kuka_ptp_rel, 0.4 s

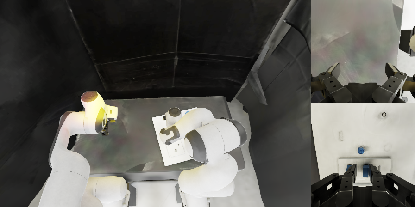R joints -7 6 22 -158 -7 163 -34, 373 -141 45, 1 1 -100, 19 -98 0, 24. L joints 0 -41 -1 -153 1 112 45, 331 248 311, 1 2 -100, -100 3 -1, 85. Camera -85 -27 1222, 52 -1 -85, -5 -100 -2

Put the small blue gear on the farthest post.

R: PTP_REL {A1 -1.68, A2 0.92, A3 -4.16, A4 5.48, A5 -0.57, A6 -4.45, A7 -5.49}
R: GRIP(33.3)
